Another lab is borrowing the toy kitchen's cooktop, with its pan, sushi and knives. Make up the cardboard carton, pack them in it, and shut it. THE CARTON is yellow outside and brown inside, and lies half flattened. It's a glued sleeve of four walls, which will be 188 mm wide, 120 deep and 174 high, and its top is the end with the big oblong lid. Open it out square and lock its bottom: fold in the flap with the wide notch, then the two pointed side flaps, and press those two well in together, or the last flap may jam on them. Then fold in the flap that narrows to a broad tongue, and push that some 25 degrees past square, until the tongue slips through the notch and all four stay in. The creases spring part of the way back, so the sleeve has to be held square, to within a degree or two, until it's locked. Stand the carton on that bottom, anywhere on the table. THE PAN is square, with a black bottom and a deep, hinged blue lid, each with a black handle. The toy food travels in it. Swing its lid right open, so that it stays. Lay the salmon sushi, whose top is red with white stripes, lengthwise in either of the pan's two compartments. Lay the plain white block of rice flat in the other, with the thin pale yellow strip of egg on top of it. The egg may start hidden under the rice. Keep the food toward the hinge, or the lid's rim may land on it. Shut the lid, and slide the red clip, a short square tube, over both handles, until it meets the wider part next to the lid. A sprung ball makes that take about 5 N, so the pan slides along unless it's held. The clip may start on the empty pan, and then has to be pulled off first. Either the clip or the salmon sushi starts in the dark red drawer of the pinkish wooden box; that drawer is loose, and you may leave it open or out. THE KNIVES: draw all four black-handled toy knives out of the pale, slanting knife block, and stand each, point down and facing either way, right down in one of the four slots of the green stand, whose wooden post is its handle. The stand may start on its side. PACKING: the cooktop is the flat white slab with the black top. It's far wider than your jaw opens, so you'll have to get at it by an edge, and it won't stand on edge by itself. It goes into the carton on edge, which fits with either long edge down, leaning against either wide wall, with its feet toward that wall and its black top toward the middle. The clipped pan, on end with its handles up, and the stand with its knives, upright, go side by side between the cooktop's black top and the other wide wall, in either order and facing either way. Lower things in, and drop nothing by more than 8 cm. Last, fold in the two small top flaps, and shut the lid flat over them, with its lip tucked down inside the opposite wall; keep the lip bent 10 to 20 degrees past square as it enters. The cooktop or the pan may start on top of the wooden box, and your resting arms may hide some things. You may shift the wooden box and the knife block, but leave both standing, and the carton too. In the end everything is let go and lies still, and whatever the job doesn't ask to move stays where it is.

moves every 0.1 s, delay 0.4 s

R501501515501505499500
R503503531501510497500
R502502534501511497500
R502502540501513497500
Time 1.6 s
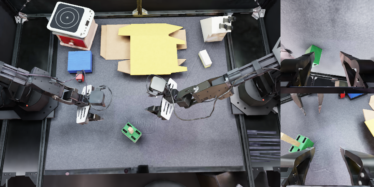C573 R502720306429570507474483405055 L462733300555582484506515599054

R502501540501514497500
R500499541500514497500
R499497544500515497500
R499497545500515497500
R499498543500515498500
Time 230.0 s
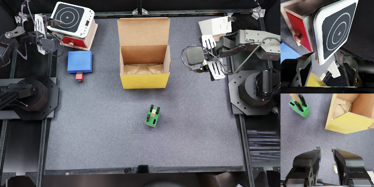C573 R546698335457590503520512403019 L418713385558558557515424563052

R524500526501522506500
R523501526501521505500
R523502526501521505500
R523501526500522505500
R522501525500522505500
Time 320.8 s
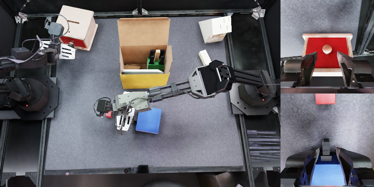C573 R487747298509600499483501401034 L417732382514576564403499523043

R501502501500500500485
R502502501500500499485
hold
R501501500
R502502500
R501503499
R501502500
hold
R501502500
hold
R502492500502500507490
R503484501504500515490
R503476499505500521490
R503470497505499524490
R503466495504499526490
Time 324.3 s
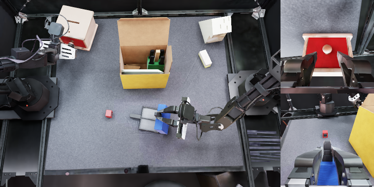C573 R511718294406529518481500402016 L417732382514576564403499523043

R516502493504498514490
R511503494503498509490
R509503494503498507490
R509504495502498506490
R511505496503499507490
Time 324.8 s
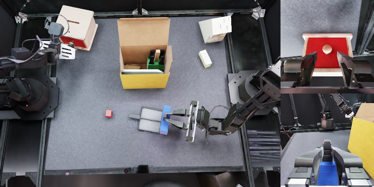C573 R518717293402504518481500402016 L417732382514576564403499523043

R511505496503499507490
R511506496503499507490
R509505496502498506490
R506505497501498503490
R504504498
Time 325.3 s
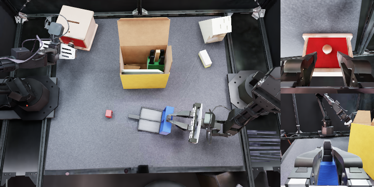C573 R522717291402491518482500402016 L417732382514576564403499523043

R503504498501499499521
R503504498501499499521
R503504497500499499517
R503502497
R502501498
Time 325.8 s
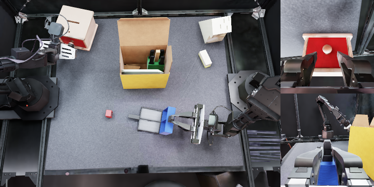C573 R524717291403484518482500402017 L417732382514576564403499523043

hold
hold
hold
hold
hold
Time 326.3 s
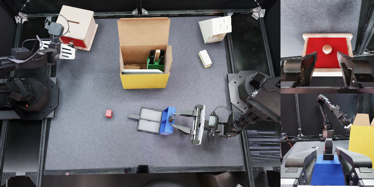C573 R524718290403484517483501402035 L417732382514576564403499523043

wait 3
L501504504
L502508506500499500500
L501509507
L501507507
L502506507
L501507507
L501507506
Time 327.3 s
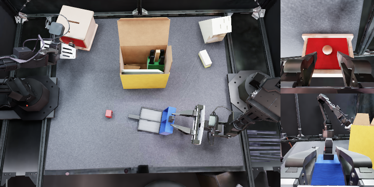C573 R524718290403484517483500401035 L417733383514575564403499523043

L501503505
L501503504
L501503504
L500503503
L500501502
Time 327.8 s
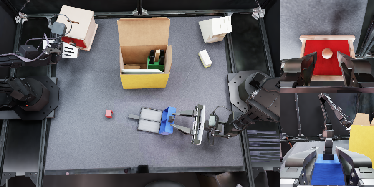C573 R524718290403484517483500401035 L418736385514575564403498523043

hold
hold
L500500501500499499460
L499500501500499499460
L499501500500499500470
